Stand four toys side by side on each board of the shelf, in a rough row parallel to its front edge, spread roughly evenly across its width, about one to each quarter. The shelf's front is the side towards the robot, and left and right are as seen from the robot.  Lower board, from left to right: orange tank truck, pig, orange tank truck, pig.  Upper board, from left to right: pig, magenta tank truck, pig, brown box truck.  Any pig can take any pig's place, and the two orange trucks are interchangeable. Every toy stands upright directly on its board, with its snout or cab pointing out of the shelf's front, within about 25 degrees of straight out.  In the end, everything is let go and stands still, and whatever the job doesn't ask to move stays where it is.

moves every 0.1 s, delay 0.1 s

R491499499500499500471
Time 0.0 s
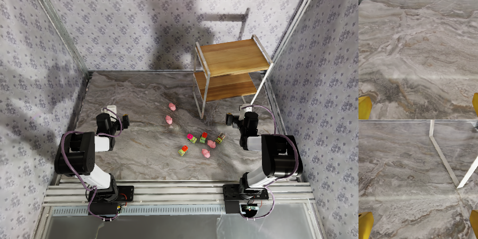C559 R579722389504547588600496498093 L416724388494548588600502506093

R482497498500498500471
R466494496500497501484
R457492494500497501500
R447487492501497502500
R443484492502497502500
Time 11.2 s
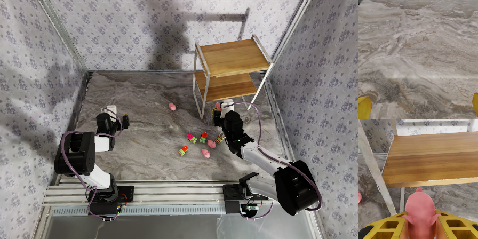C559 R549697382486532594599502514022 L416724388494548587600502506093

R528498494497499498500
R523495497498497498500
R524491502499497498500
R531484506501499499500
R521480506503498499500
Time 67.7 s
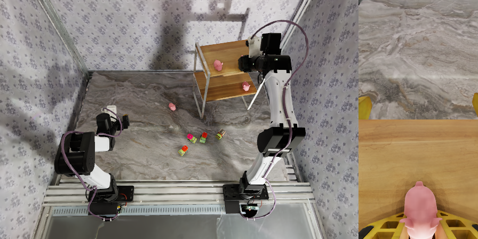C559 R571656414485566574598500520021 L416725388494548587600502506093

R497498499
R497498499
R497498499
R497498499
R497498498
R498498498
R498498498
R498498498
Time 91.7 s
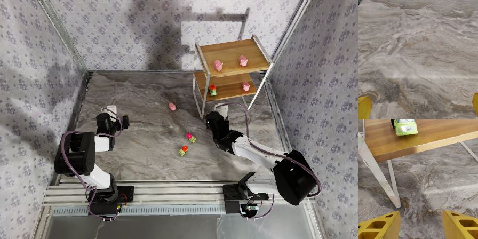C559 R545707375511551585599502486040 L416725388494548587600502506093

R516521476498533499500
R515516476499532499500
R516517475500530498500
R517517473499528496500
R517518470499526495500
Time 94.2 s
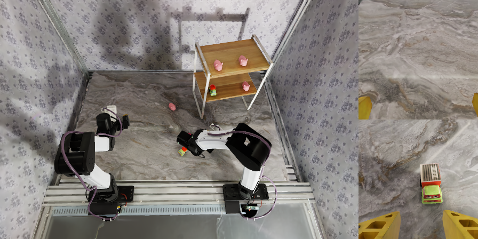C559 R544728359553559561571509430040 L416725388494548587600502506093

R513491494497499489500
R512491494497499490500
R512491494497499490500
R512491494497499490500
R512491494497499490500
R512491494497499490500
R512491494497499490500
R511492495497500491500
R509493495497500493500
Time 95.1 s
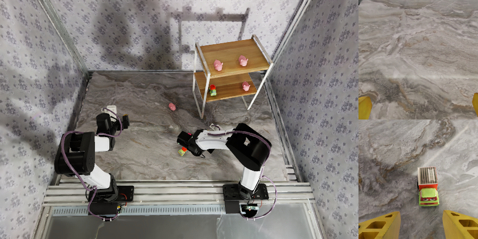C559 R545727359555557561572506430040 L416725388494548587600502506093

R507496496497500495500
R507497496498500495500
R506498496498500496500
R506498496498500496500
R505499496498500497500
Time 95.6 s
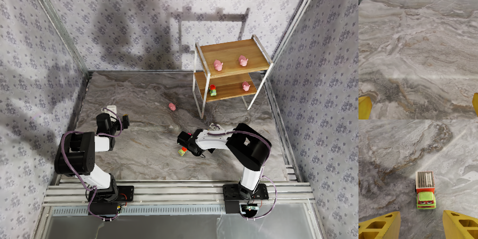C559 R546726359556556561572504431040 L416725388494548587600502506093

R506499496498500497500
R511502500498500497518
R516506503498500497518
R521513507498499497510
R523517508498499497500
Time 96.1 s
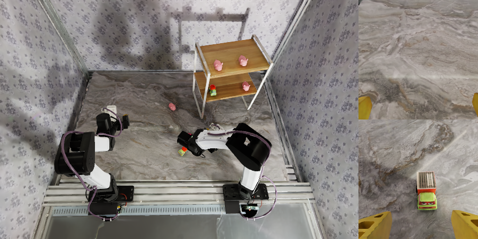C559 R547727360556556561572504431057 L416725388494548587600502506093

R519515508498498497500
R511513509499498498500
R508514508499498498500
R508515505499498498500
R510517502497498497500
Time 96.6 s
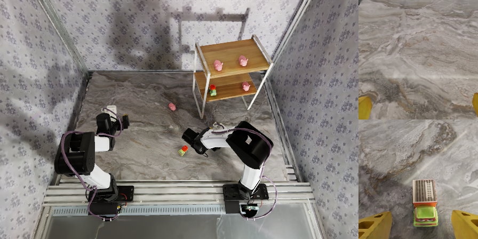C559 R551731363556555562572505431057 L416725388494548587600502506093

R510516501497499497500
R509515501497499497500
R509515501497499497500
R509515500497499496500
R509513498497500496500
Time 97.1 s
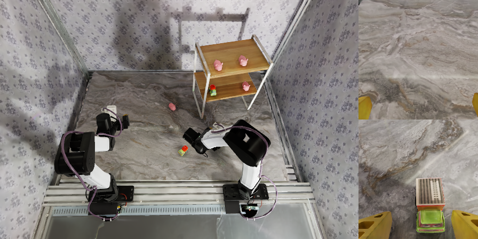C559 R551735365555555563573505432057 L416725388494548587600502506093

R509510497497500497500
R509507496497500497500
R509506496497500497500
R509506496497500497500
R509506496497500497500
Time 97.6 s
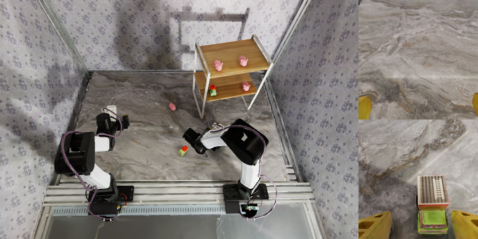C559 R551736366555555563573505432057 L416725388494548587600502506093

R509506496497500497500
R509506496497500497500
R510506496497500497500
R509506496497500497500
R506504497498500498500
R503503498
R503503498
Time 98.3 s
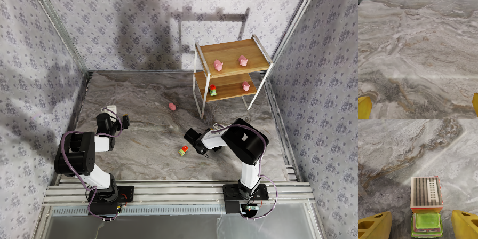C559 R553737365556555562573503432057 L416725388494548587600502506093

R503503498
R503503497
R503503498
R502502498
R502501499
R502501499
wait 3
R501500499499500499464
R500500499499500499464
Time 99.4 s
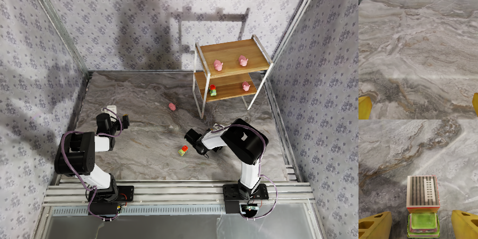C559 R553738365556555561573502432049 L416725388494548587600502506093

R500500500499500499480
R500500500499500499493
R500500500499500500493
R500500500499500500493
R500491499
R500482499
R502467500500498500490
R503452502500497500490
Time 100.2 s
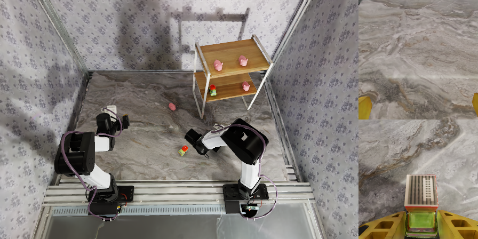C559 R554737364557555561573500432029 L416725388494548587600502506093

R507437508501493501490
R512431511500490499490
R516430515499486498490
R517433516497483497490
R516436517495479497490
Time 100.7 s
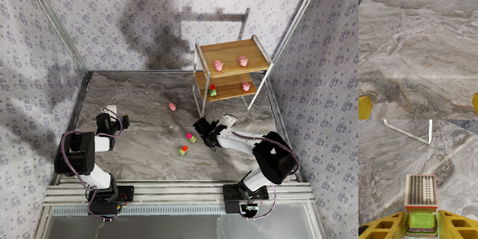C559 R560714368552553567577504437029 L416725388494548587600502506093

R512437519496476498490
R508432522498474500490
R503425527500471502490
R501421528502470503490
R500421526502468502490
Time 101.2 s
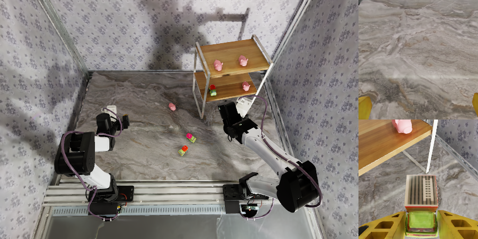C559 R572692374542555572588497452029 L416725388494548587600502506093

R499423523502468502490
R498424521502467502490
R497423520502467502490
R496425520502468502490
R494431520501469502490
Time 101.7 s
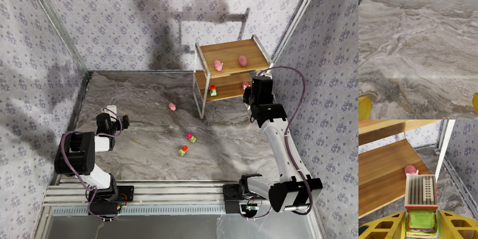C559 R582665384524555580596497474029 L416725388494548587600502506093

R492435518502470503490
R488444518502474503490
R485453518503477503490
R481467514503481503490
R482476509504485504490
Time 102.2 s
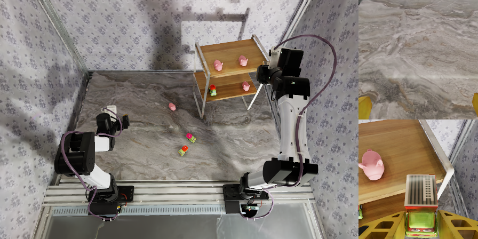C559 R586646394507558581600497494029 L416725388494548587600502506093

R483479506505488504490
R484477505506490504490
R486474504508491503490
R486474502509492503490
R487475501509493503490
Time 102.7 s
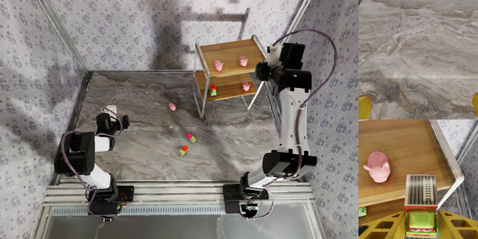C559 R585647396502561579600498500029 L416725388494548587600502506093

R487475501509493503490
R487475501509493503490
R487475501509493503490
R487475501509493503490
R487475501509493503490
R489475501508494503490
R491478501508495502490
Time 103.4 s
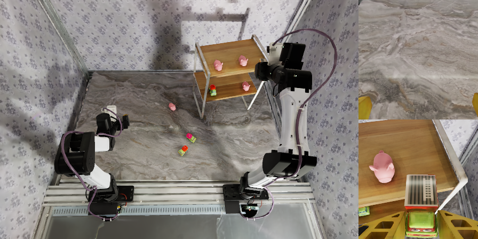C559 R584646396498560580600499503029 L416725388494548587600502506093

R494485501506497501490
R496492501504498501490
R497492501503499501490
R498492501503499501490
R498492501504499501490
R498492501503499501490
R498492501503499500490
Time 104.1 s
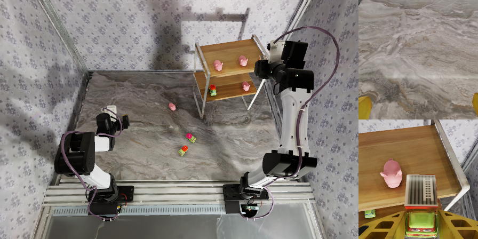C559 R583643396496557582600500505029 L416725388494548587600502506093

R498492501503499500490
R498493501503499500490
R498493501503499501490
R498493501503499501490
R498493501503499501490
R498493501503499500490
R499493501503500500490
R499493501503500500490
R499495509503499500490
R499496518503497500490
R500500530503495500490
R500505539503493500490
R501512541502492500490
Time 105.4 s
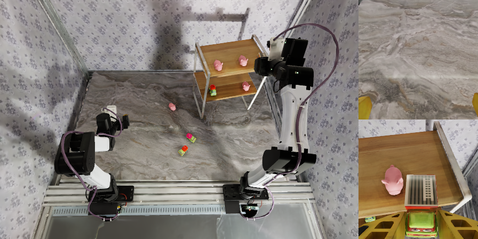C559 R582642400493556582600500508029 L416725388494548587600502506093

R501512537502492500490
R500506527503493500490
R499505519504495500490
R499505513504497500490
R499508512504497500490
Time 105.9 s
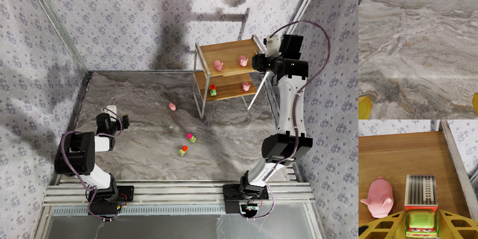C559 R583648410488557581599501514029 L416725388494548587600502506093

R500515510
R500516508
R500513506
R499510505
R499511504
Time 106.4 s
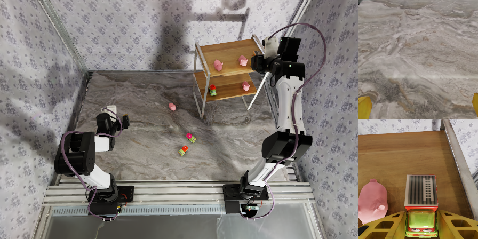C559 R584652413487556582599501516029 L416725388494548587600502506093

R499508502
R499504501
R498502499
R498502498
R498502497
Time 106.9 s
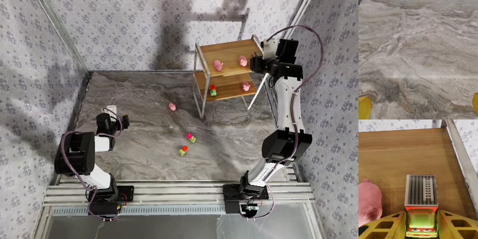C559 R584654415486555582599500516029 L416725388494548587600502506093

R498502497
R498502497
R498502497
R498502497
R498502497
R498502497
R498502497
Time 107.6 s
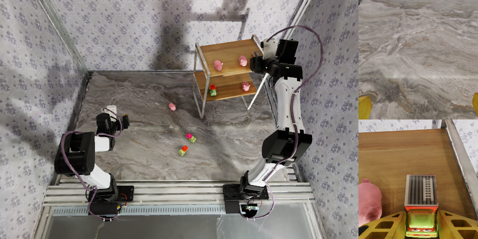C559 R584654415486555582599500516029 L416725388494548587600502506093

R498502497
R499502497
R499502498
R499502499
R499502499
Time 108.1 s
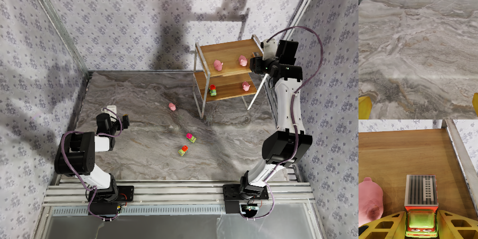C559 R584654414486554583599500516029 L416725388494548587600502506093

R499502499
R499502499
R499502499
R499501499
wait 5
R500501499499500500514
R500501499499500500510
R500501499499500500506
hold
hold
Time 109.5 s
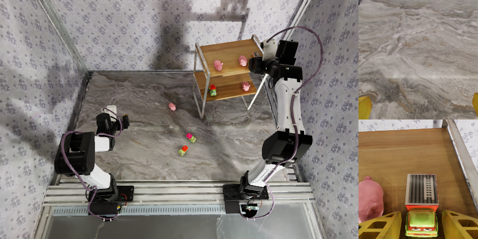C559 R584655414486555583599500517038 L416725388494548587600502506093

hold
hold
R500492495
R501485491
R501475479
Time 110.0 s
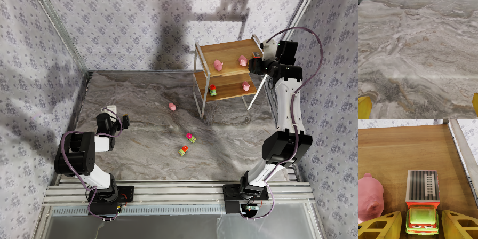C559 R583655413486556581599501517038 L416725388494548587600502506093

R501464469
R498468459503499499500
R494475455504497499500
R487497459503494500500
R481521465500492501500
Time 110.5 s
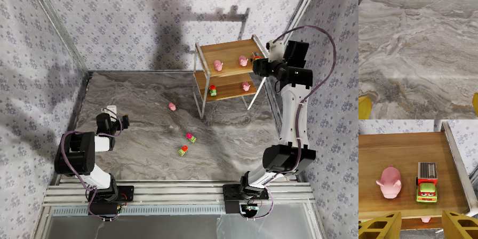C559 R583645400485553583598499518038 L416725388494548587600502506093

R474542473499489501500
R469546480502486500500
R465544482505484500500
R460538484509481500500
R459535485511480500500
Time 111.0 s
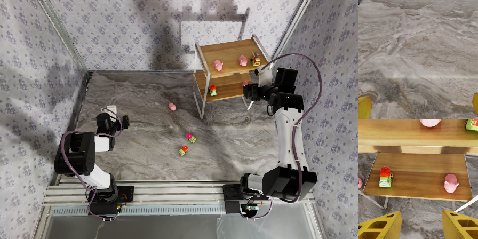C559 R573666385473559576595504531038 L416725388494548587600502506093

R459536485511479500500
R459536485511479501500
R459537484511478501500
R459537483511478502500
R459538483510478502500
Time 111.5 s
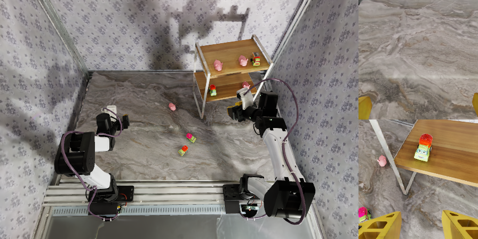C559 R558686374453556569584504554038 L416725388494548587600502506093

R458538483510478502500
R458538482510479502500
R458538481510480503500
R459538481510481503500
R461537484510483504500
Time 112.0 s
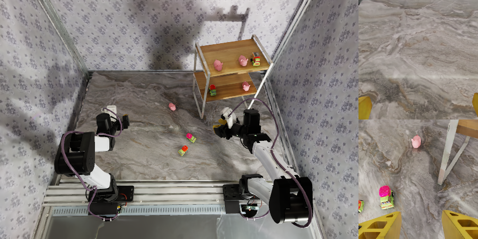C559 R542707363435553555567505574038 L416725388494548587600502506093

R462537485509485504500
R467530489509488504500
R471521492509491504500
R479510499509495504500
R484505501508498504500
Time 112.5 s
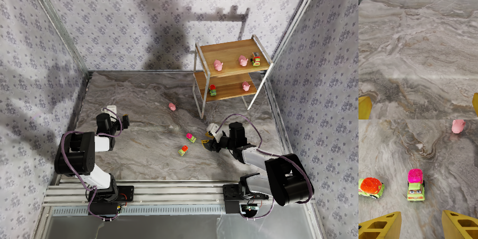C559 R530725354425550542550503586038 L416725388494548587600502506093

R492500505506501503500
R496498505504502502500
R500499506502503502500
R500501504500503501500
R501503502499503501500
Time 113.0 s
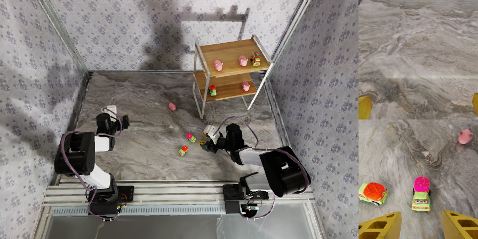C559 R526725354422545543547499588038 L416725388494548587600502506093

R501504502498503500500
R501504501498503500500
R501504501498503500500
R501504501498503500500
R501504501498503500500
R501504501498503500500
R501504501498503500500
R501504501
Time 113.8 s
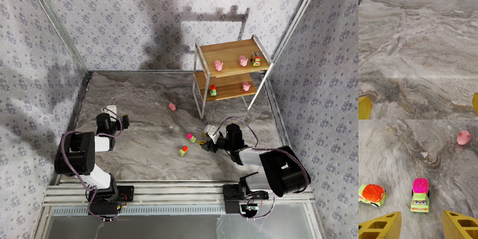C559 R526724355422545544548499588038 L416725388494548587600502506093

R501504500
R501503500
R501502500
R500502500
R500502500
R500502500
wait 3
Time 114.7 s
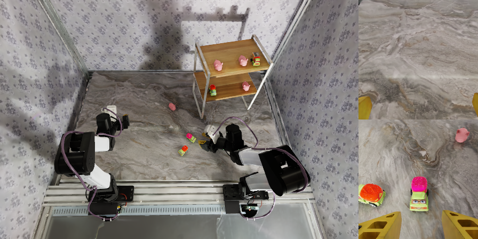C559 R526725355423546544550500587038 L416725388494548587600502506093

hold
hold
hold
R495504502500500500514
R488507506500501500514
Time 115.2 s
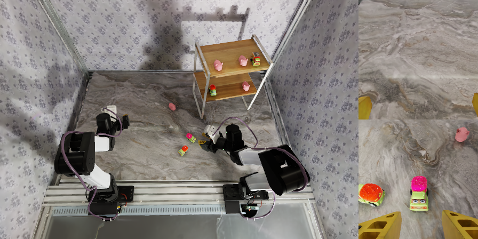C559 R526725355423546544550500587041 L416725388494548587600502506093

R482512510500502501508
R481510515502504501500
R484503518504505502500
R487497521506505503500
R488494522507504504500
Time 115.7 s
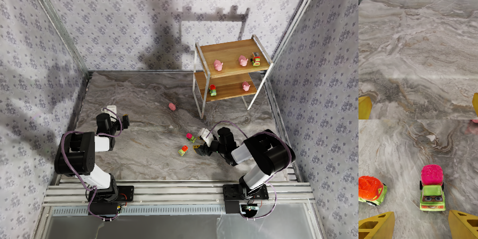C559 R521735354425551541550504586051 L416725388494548587600502506093

R489494521507503504500
R489494519507502503500
R489492518507501503500
R491490517506501503500
R492492515505501503500
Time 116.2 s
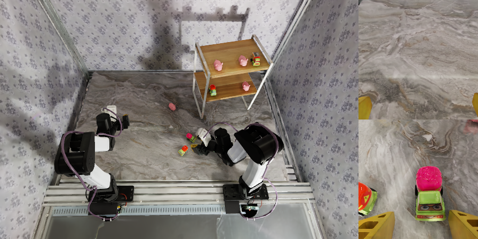C559 R519738356425550544552503585051 L416725388494548587600502506093

R493495513505501502500
R493499512504501502500
R494497512504501502500
R494493513505501502500
R495493511504500502500
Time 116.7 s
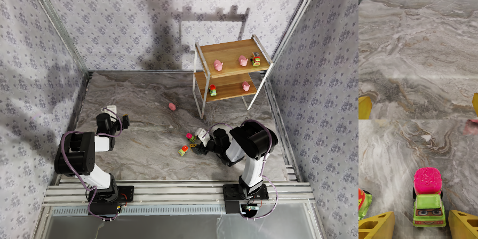C559 R518739357425548545552502585051 L416725388494548587600502506093

R495493511503500502500
R495493510503500502500
R496493510503500501500
R496493509503500501500
R496493509503500501500
R496494509503500501500
R496494509503500501500
R496493510503500501500
R496493509503500501500
R496494509503500501500
R496494509503500501500
R496494509503500501500
R496494509503500501500
R496494509503500501500
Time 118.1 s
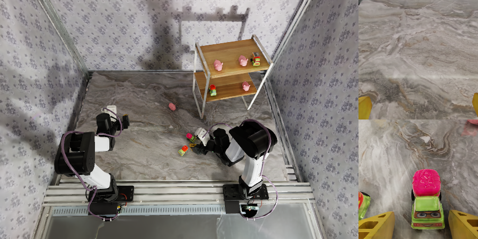C559 R517739358425548546553501585051 L416725388494548587600502506093

R497495508
R498497505
R500499502
hold
hold
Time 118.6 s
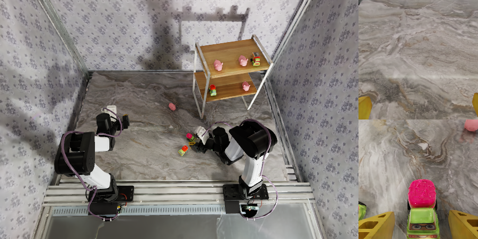C559 R516738360424546547553500585051 L416725388494548587600502506093

R500500501500500500470
R500500501500500500470
R500500501500500500484
R500500501500500500493
R500500501500500500493
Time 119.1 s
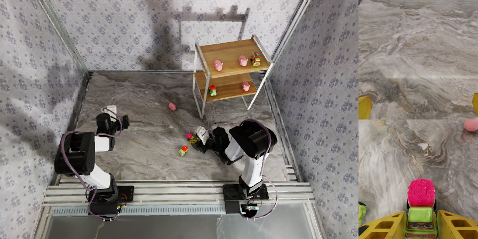C559 R516738360424546547553500585029 L416725388494548587600502506093

R500500501500500500493
R502491501
R503483500
R507467500500501500490
R510455502501502501490
R519448505499506500504
